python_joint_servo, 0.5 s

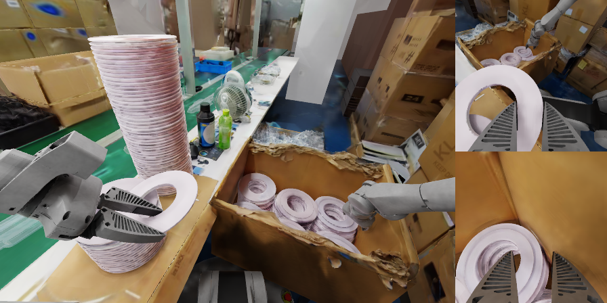R joints 8 -63 -132 -89 154 26 -38, 364 -547 -173, 32 -42 -85, -85 -52 -6, 75. L joints 145 60 -92 -154 -64 52 -57, 96 165 210, 20 -64 -74, -92 -37 8, 51. Base. Camera -113 25 543, 81 -1 -59, 0 -100 2
right.servo_j([0.135, -1.098, -2.310, -1.555, 2.686, 0.460, -0.661])
right.gripper.move(0.075)
left.servo_j([2.525, 1.040, -1.604, -2.684, -1.117, 0.907, -0.990])
left.gripper.move(0.051)
base.move(0.000, 0.000, 0.000)

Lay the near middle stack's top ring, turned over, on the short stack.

right.gripper.move(0.076)
left.servo_j([2.561, 1.017, -1.690, -2.667, -0.893, 1.056, -1.090])
left.gripper.move(0.040)
